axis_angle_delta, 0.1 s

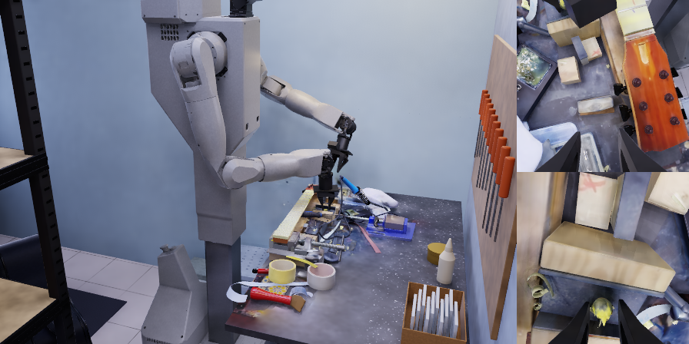R 407 156 60, 5 2 -100, 95 30 6, 23. L 399 363 161, -14 -52 -85, -97 25 0, 30. Base. Camera 769 -1727 912, -31 89 -34, 94 33 0

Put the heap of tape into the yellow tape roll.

right position: 0.3 -0.1 0.0; rotation: 0.23 -0.97 0.05 0.4; gripper: 1.8
left position: 0.0 0.0 0.0; rotation: -0.71 0.33 0.63 0.2; gripper: 3.0
base: 0.0 0.0 0.0
